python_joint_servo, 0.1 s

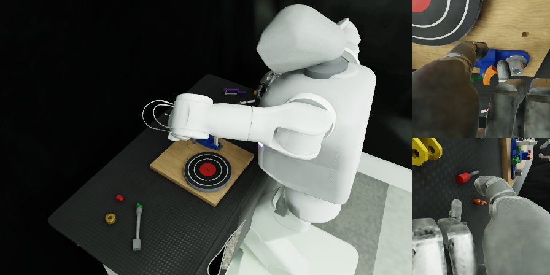R joints 86 -83 -31 74 -45 27 10, 312 -424 85, -16 83 -54, -53 39 75, 32, tips -44 -76 197, -40 -114 196, -21 -77 97, -3 -80 91, 17 -87 79. L joints 104 -24 -45 83 -100 -12 6, 444 48 118, 0 0 -100, 65 -76 0, 24, tips -43 84 194, -41 113 193, -20 80 101, 0 82 92, 19 85 84. Camera -75 837 1086, 35 -61 -71, -86 -51 1
right.servo_j([1.502, -1.447, -0.538, 1.288, -0.789, 0.474, 0.168])
right.gripper.move(0.032)
right.move_thumb(-0.044, -0.076, 0.197)
right.move_index(-0.040, -0.114, 0.196)
right.move_middle(-0.021, -0.077, 0.097)
right.move_ring(-0.003, -0.080, 0.091)
right.move_little(0.017, -0.087, 0.079)
left.servo_j([1.809, -0.416, -0.786, 1.449, -1.744, -0.206, 0.108])
left.gripper.move(0.024)
left.move_thumb(-0.043, 0.084, 0.194)
left.move_index(-0.041, 0.113, 0.193)
left.move_middle(-0.020, 0.080, 0.101)
left.move_ring(0.000, 0.082, 0.092)
left.move_little(0.019, 0.085, 0.084)

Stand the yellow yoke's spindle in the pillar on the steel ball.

right.servo_j([1.482, -1.429, -0.566, 1.158, -0.824, 0.616, 0.174])
right.gripper.move(0.034)
left.gripper.move(0.026)
left.move_thumb(-0.043, 0.085, 0.194)
